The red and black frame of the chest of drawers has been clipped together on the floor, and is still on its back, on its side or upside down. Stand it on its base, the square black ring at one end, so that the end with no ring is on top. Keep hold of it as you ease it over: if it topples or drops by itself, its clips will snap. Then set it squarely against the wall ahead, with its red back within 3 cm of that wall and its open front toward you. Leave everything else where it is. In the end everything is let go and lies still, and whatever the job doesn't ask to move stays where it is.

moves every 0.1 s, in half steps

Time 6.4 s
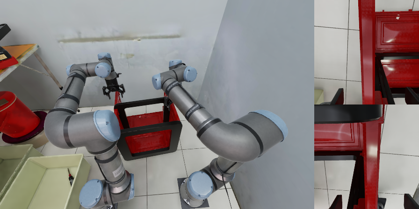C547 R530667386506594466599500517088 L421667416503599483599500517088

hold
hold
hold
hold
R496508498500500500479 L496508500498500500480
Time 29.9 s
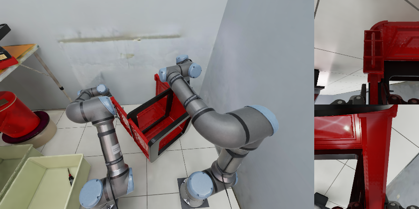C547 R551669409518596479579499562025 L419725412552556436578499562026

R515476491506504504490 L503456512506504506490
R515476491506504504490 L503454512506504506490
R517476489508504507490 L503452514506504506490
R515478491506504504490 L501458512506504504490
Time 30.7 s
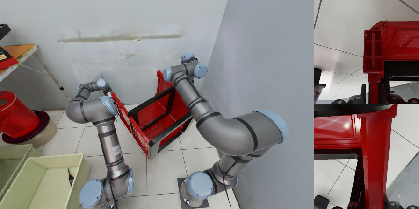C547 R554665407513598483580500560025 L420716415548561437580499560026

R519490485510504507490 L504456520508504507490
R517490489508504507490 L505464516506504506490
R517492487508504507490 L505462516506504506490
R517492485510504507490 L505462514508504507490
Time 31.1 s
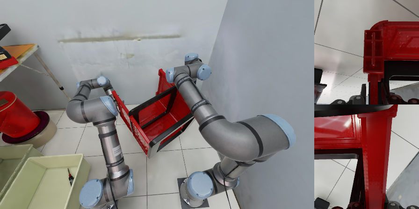C547 R556664405510598486581500558025 L421710418545565438581499559026

R519492483510504507490 L507458515507504509490
R519492481512506507490 L507456517509506509490
R520492479512506507490 L509454517509506509490
R517494483510504507490 L507462515508504507490
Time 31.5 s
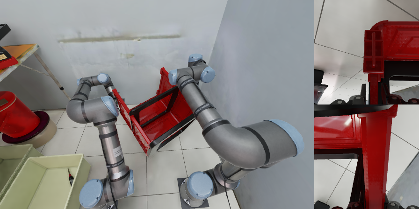C547 R559664403507599490582500557025 L422706420542568440582500557026

R518494479510504507490 L507460513510504507490
R518494477510504507490 L509460509510504507490
R520494473512506507490 L509456509510506507490
R520494469512506507490 L511454509511506509490
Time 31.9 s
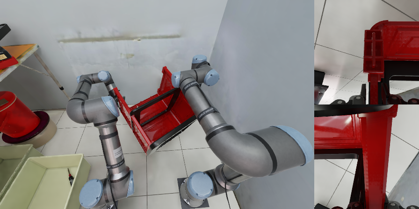C547 R560663400504600493583500555025 L423701421539571442583500556026

R520496469512506507490 L511452509511506509490
R518496473512506507490 L510460507510506507490
R518498473512506507490 L510460507510504507490
R518498473512506507490 L510460507510506507490
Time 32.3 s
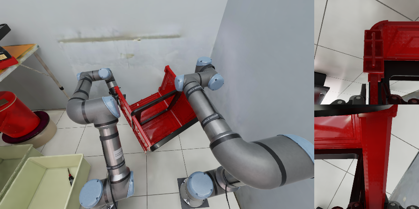C547 R563663397501600497584500553025 L425696422536575444584500554026

R518498471512506507490 L512456507512506507490
R518498471514506507490 L513454509511506509490
R520498469514506507490 L513454509513506509490
R516498475512506507490 L511460509512504507490
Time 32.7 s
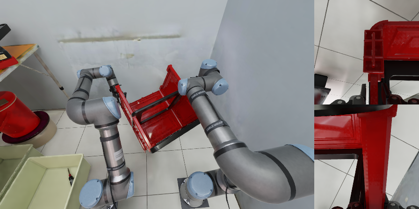C547 R564663394499600502586500552025 L426692423533578446586500552026

R516500475512506507490 L511460509512504507490
R516500475512506507490 L511460509512504507490
R516502475512506507490 L513458511512506507490
R518502473514506507490 L515456511513506509490
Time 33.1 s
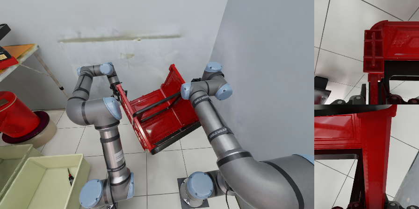C547 R566664391496600506587500550026 L428687424530581449586500550026

R518504473514506507490 L515454511513506509490
R516502477512504507490 L511460509512506507490
R516504477512504507490 L513460509512506507490
R516504479514506507490 L513460509512506507490
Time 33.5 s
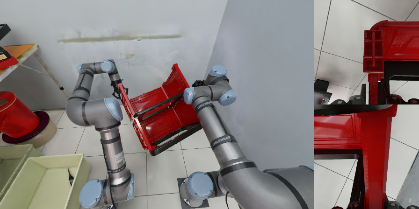C547 R568665387493599511588500548026 L430682425526584453588500548026

R516506477514506507490 L515458511514506507490
R516508477515506507490 L517456511514506507490
R516508477515506507490 L517456513513506509490
R513506481512506505490 L513462511512504507490
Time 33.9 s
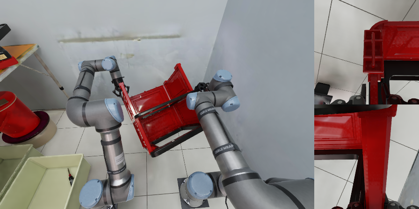C547 R570666384491598517589500546026 L433677426522587457589500546026

R513508481512506505490 L515462511514504507490
R513508481514506505490 L515462511514504507490
R515510481514506507490 L517458513515506507490
R515512481515508507490 L519456513515506507490
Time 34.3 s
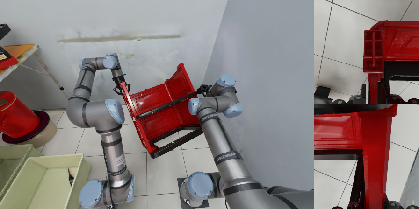C547 R571667382489597521590500544025 L435674427520590460590500544026

R515512481515508507490 L521456516515506507490
R513510485514506505490 L515464513512506507490
R513512487514506505490 L517464513514506507490
R513514487514506505490 L517464513514506507490
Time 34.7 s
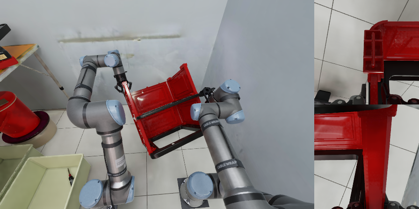C547 R573669380487595528591500541025 L438669429516592465591500541026

R513516487515506507490 L519460513515506507490
R513518487515506507490 L521458516515506507490
R513518487515508507490 L521458516515506507490
R513520487515508507490 L523458518517506507490
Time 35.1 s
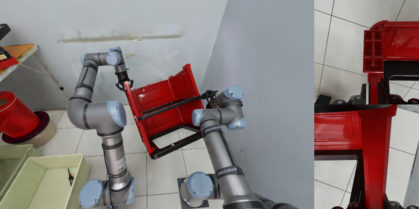C547 R574671378485593534592501539025 L440665430513595470592500539026

R513522489518508505490 L525458518517506507490
R513524491518508505490 L525458520517506507490
R513524491518508505490 L525458520519508508490
R513522493516506505490 L523462518517506507490
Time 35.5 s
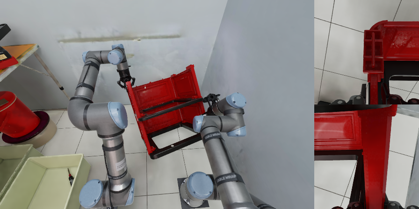C547 R575674377484590540593500536025 L443660432509597476593500536026

R512524495516508505490 L525462520517508507490
R510526497517508507490 L525464520517508507490
R510528499517508507490 L526462522519508508490
R512530499519508508490 L526462522519508508490
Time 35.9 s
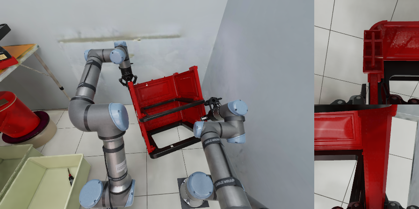C547 R577677376483587546594500534025 L446657434506598482594500534026

R510526499516506505490 L523466520518506505490
R510528503518506505490 L525468520518506505490
R510530505518508505490 L524468522518506505490
R510534507518508505490 L526468524520506506490
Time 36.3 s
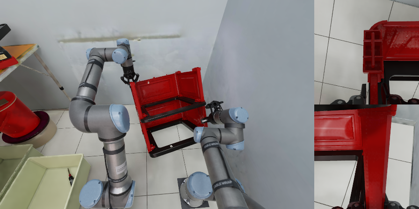C547 R578681377482583553595500531025 L450654437503599489595500531026

R510538507520508506490 L528466524521508508490
R508530507516508505490 L523472520518506505490
R507532509516508505490 L523474520518506505490
R507534511516508503490 L524476522518506505490
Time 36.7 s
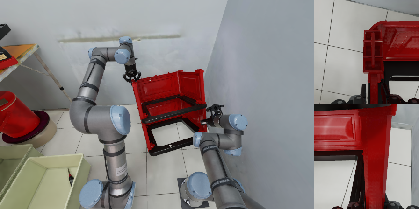C547 R578685378482578559596501528025 L453651439501600496596500528026

R507536513518508505490 L526476524518506505490
R509540515518508505490 L528474526520508506490
R507532513516506503490 L522478522516506505490
R507532515516506503490 L522480522516506505490
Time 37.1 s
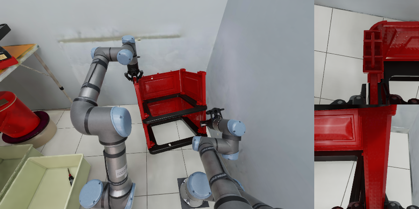C547 R579690379483574565597501525025 L457649442499600503597500525026

R507534517516506503490 L522480522516506505490
R507536519516506503490 L522482522518506503490
R506540521516508503490 L524480524520506504490
R507538519516508503490 L524482524518506503490
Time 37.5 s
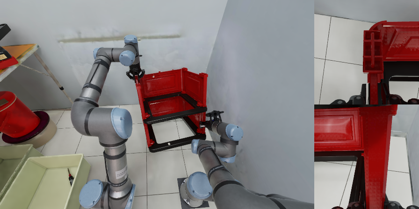C547 R580694381484569570597500523025 L459647444497600509597500523026

R504538520516508503490 L524482524518506503490
R504538520516506503490 L522484524518506503490
R504540522516506503490 L522486524518506505490
R504540524516506503490 L522486524518506505490
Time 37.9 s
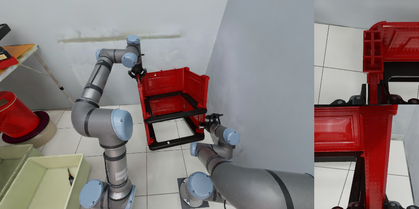C547 R580699384485564575598500520025 L462646447496599516598500520026

R504540524516506503490 L522486524518506505490
R502534520512506503490 L519486519514506503490
R502534520512504503490 L519488519514506503490
R502534520512504503490 L517490519514506503490
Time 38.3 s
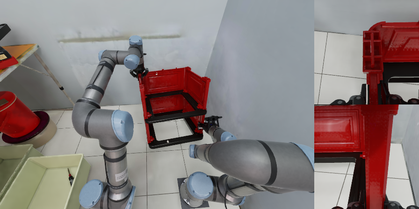C547 R581704387486560579598501517025 L465646450495598521598501518026

R502536522512504503490 L519490519514506503490
R502538524512506503490 L519492519514506503490
R502540524512506505490 L518492521514504503490
R500534520510504503490 L517492517512504503490
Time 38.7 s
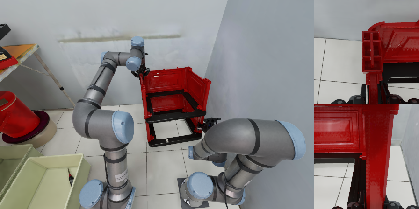C547 R581708390486556582599501515025 L467646452495596526599501516026

R501534518510504503490 L515494517512504503490
R501534518510504503490 L515496515512504503490
R500538520510504503490 L515500517512504503490
R502540522510504503490 L515500517512504503490
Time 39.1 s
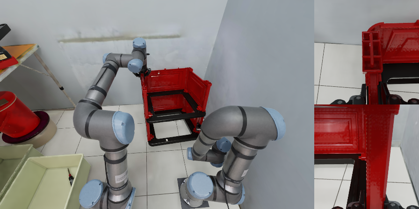C547 R581713392487553584599502514025 L469647454494595530599502514026

R502540524510504503490 L515502517512504503490
R502534520510504503490 L513500515510504503490
R502534522510504501490 L513502517510504501490
R502534524510504501490 L511502517512504501490
